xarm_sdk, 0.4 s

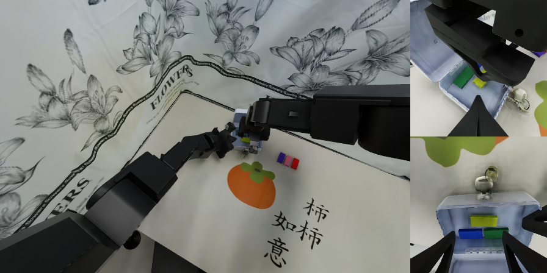R 572 -155 59, 7 -4 -100, 19 98 -2, 60. L 565 -90 46, 41 -78 -48, -88 -47 -1, 0. Base. Camera 218 27 685, 49 0 -87, 0 -100 0
right.set_servo_cartesian([571.8, -155.0, 58.8, -178.6, 4.6, 169.2])
right.set_gripper_position(509)
left.set_servo_cartesian([564.5, -90.2, 46.1, -179.1, -61.4, -63.0])
left.set_gripper_position(0)
base.move(0.0, 0.0, 0.0)

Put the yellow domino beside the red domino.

right.set_servo_cartesian([579.3, -153.3, 44.4, -180.3, 5.1, 169.6])
right.set_gripper_position(516)
left.set_servo_cartesian([562.4, -86.4, 40.4, -179.8, -60.3, -61.9])
